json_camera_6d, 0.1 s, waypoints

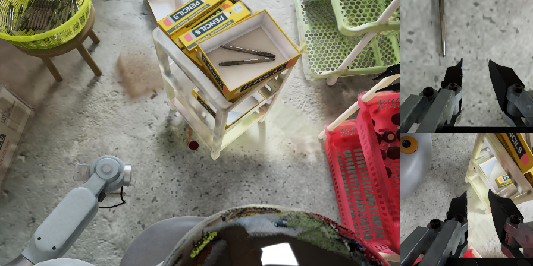R 350 -95 595, -63 23 74, -13 -97 20, 22. L -305 151 1068, -22 16 96, 7 -98 18, 27. Camera 1232, 0 -32 -95
{"right": {"position": [0.350, -0.095, 0.595], "rotation": [-0.769, -0.032, -0.639, -0.125, -0.972, 0.200], "gripper": 0.022}, "left": {"position": [-0.305, 0.151, 1.068], "rotation": [-0.973, -0.106, -0.207, 0.069, -0.982, 0.178], "gripper": 0.027}}

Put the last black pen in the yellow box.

{"right": {"position": [0.350, -0.095, 0.596], "rotation": [-0.769, -0.038, -0.638, -0.122, -0.971, 0.205], "gripper": 0.023}, "left": {"position": [-0.326, 0.184, 1.105], "rotation": [-0.950, -0.146, -0.275, 0.071, -0.961, 0.266], "gripper": 0.028}}
